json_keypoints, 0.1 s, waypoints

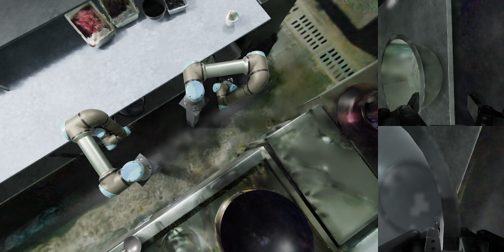R -530 -299 -411, -25 1 -97, 97 -3 -25, 20. L -22 706 -373, -63 28 -73, 66 -30 -69, 72. Camera 225 -61 1348, -11 14 -98, 80 60 0
{"right": {"points": [-499.2, -299.5, -294.7, -549.0, -298.2, -405.7, -510.3, -299.4, -415.9]}, "left": {"points": [53.3, 672.2, -285.8, 8.6, 692.4, -404.5, -52.3, 719.6, -341.5]}}

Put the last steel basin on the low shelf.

{"right": {"points": [-499.4, -299.3, -307.2, -539.5, -298.7, -420.8, -520.1, -299.3, -425.8]}, "left": {"points": [53.6, 672.1, -285.7, 9.4, 691.8, -404.7, -52.0, 719.1, -341.8]}}
